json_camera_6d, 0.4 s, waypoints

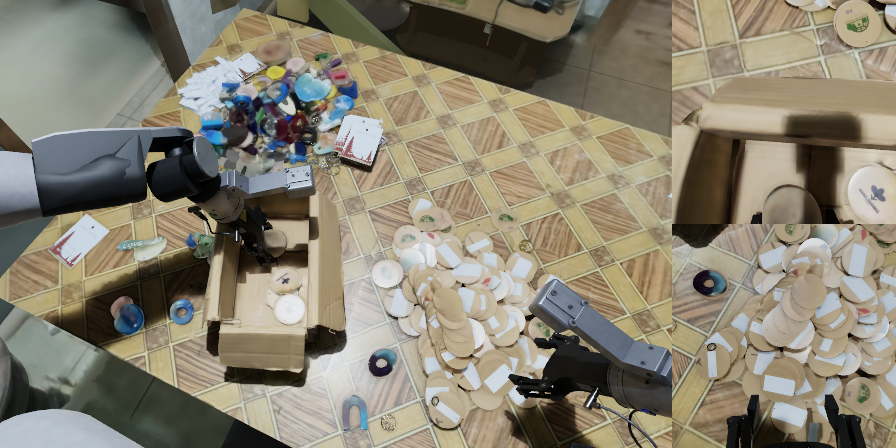R 281 198 627, -32 17 93, 69 -64 35, 62. L -128 34 825, 30 43 85, 12 87 -48, 63. Camera 762, 0 -48 -88
{"right": {"position": [0.281, 0.198, 0.627], "rotation": [-0.652, -0.753, -0.089, 0.687, -0.636, 0.352], "gripper": 0.062}, "left": {"position": [-0.128, 0.034, 0.825], "rotation": [0.945, -0.250, -0.212, 0.122, 0.869, -0.480], "gripper": 0.063}}

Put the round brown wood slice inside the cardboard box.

{"right": {"position": [0.281, 0.198, 0.627], "rotation": [-0.652, -0.753, -0.089, 0.687, -0.636, 0.352], "gripper": 0.062}, "left": {"position": [-0.129, 0.015, 0.791], "rotation": [0.945, -0.250, -0.210, 0.124, 0.870, -0.477], "gripper": 0.064}}
